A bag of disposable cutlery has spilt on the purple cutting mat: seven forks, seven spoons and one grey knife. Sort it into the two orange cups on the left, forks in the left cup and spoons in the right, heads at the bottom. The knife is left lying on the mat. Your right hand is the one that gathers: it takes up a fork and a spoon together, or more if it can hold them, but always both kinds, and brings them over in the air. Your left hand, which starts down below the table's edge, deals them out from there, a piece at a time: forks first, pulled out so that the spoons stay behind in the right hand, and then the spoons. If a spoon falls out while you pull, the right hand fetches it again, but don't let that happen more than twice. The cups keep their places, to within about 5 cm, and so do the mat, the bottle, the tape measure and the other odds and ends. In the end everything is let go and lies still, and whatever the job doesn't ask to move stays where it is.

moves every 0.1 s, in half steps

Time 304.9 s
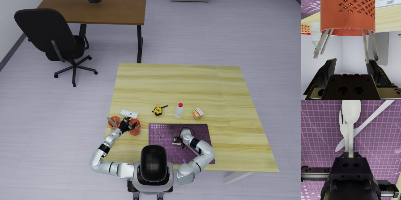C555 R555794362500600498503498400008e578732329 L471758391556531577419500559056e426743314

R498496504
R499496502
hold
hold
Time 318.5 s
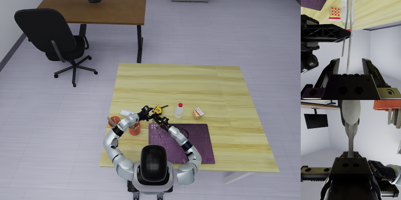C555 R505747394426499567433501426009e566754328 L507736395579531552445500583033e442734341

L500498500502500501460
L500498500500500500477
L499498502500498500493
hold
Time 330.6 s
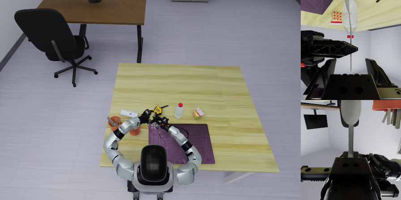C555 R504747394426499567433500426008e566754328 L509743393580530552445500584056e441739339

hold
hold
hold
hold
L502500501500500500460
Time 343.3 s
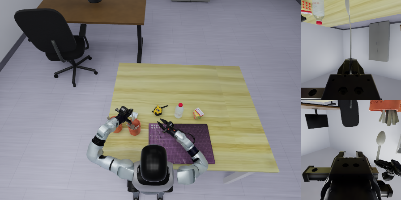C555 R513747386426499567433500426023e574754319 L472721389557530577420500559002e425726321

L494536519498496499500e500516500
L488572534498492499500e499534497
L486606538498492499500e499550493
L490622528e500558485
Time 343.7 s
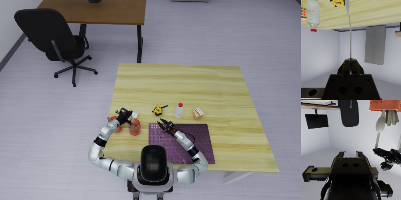C555 R513747386426499567433500426023e574754319 L470736393554532578417504555002e425731320

L497624512505502504500e500560478
L508614492508508506500e503556473
L514590482510510507500e503544473
L515554480509510504500e502528481
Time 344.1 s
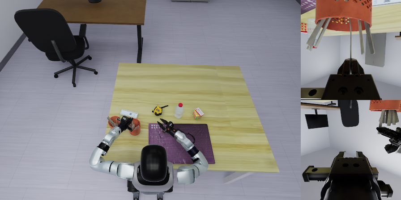C555 R513747386426499567433500426023e574754319 L470757392555532577418503557002e425741315

L513520490507506503500e501512492
L509504495
L508502497
L506500496
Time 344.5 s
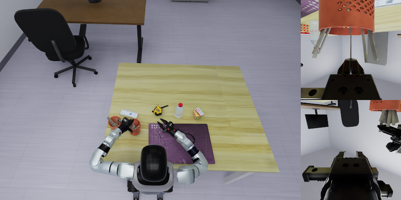C555 R513747386426499567433500426023e574754319 L471758391556531577419501558002e425742314

L505502498
L505502498
L503502499
hold
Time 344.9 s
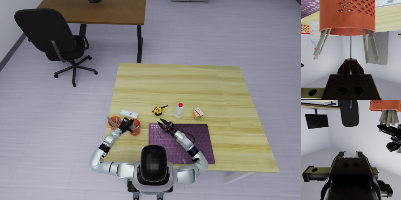C555 R513747386426499567433500426023e574754319 L471758391556531577419500559002e426742314

hold
L501500498500502500540
L501500498500502500540
L500500500500500500540
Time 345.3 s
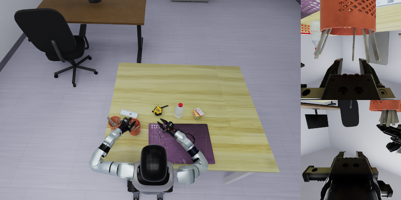C555 R513747386426499567433500426023e574754319 L471758391556531577419500559038e426742314

L499500502500500500525
L499500502500500500512
L500502500
hold
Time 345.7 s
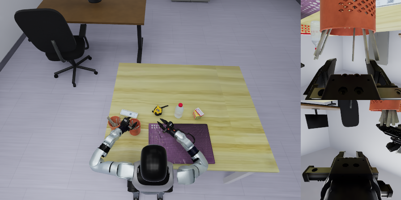C555 R513747386426499567433500426023e574754319 L471758391556531577419500559056e425742314

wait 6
L488500503497498501500e498494499
L458494512495494507500e494480499
L414480524492488509500e489458500
L374454531489482511500e486440496
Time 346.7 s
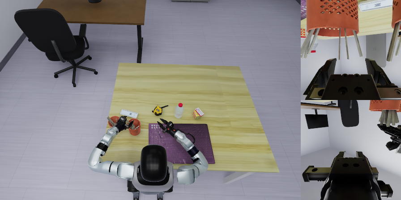C555 R513747386426499567433500426023e574754319 L462757394552536578417497556056e424737314

L347424526491476505500e488428493
L339396512496472498500e491424485
L346372493504472491500e496426479
L368364478508476486500e499434478
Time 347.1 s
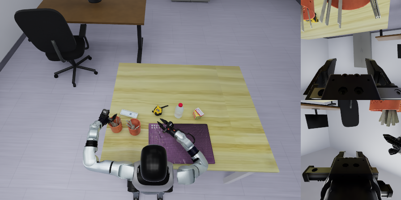C555 R513747386426499567433500426023e574754319 L435739395539538584410497543056e423725312

L401376471511482485500e502448479
L439412476510488487500e503466484
L470456485506492492500e502484490
L490482493502496494500
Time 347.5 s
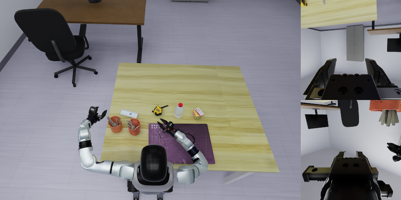C555 R513747386426499567433500426023e574754319 L424726392535532588407500537056e423719310

L497490497
L498488499
L498490499
L496492498
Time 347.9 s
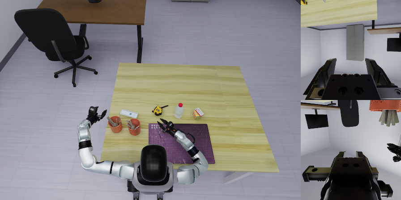C555 R513747386426499567433500426023e574754319 L424725392535531588407500536056e423719310

L496496498
L498496499
hold
hold
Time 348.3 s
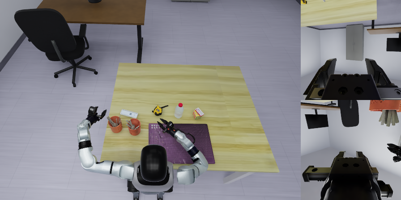C555 R513747386426499567433500426023e574754319 L424725392534531589407501536056e423719310

hold
hold
hold
hold
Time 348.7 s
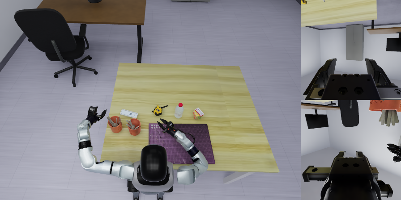C555 R513747386426499567433500426023e574754319 L424725392534531589407501536056e423718310

hold
hold
hold
hold
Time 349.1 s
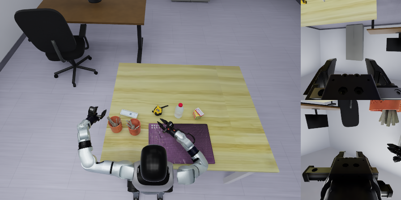C555 R513747386426499567433500426023e574754319 L424725392534531589407501536056e423718310

hold
hold
hold
hold
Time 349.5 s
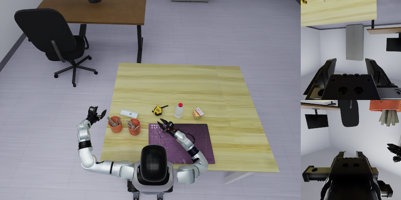C555 R513747386426499567433500426023e574754319 L424725392534531589407501536056e423718310

done
